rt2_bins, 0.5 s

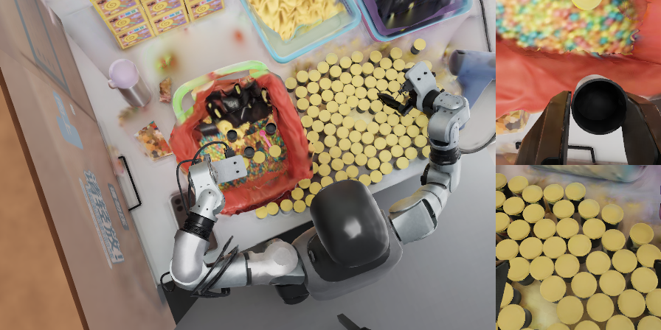R 304 -270 170, 71 34 -62, 38 -92 -8, 82. L 246 221 146, 10 -3 -99, -99 5 -10, 26. Camera 84 178 1325, 13 -5 -99, -34 -94 0

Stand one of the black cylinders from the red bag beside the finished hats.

0 128 128 128 128 128 128 0 76 125 122 90 152 92 192
